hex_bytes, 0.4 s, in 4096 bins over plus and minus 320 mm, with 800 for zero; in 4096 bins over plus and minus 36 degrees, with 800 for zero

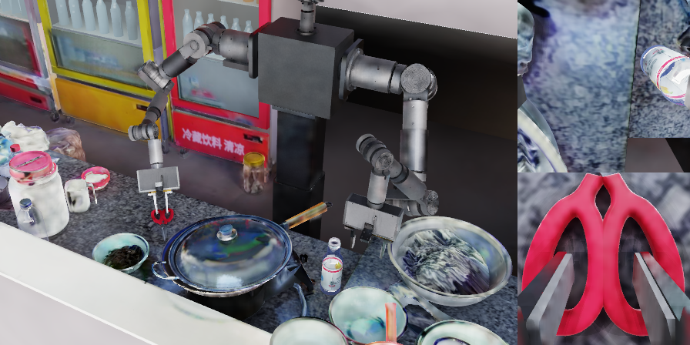R -362 1357 1736, 11 82 -56, -98 0 -19, 29. L 309 1124 1261, -3 100 -1, -89 -2 46, 80. Camera 1381, 0 56 83, 100 0 0

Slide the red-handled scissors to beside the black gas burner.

7FA80081C800800800A28800800800800800800000
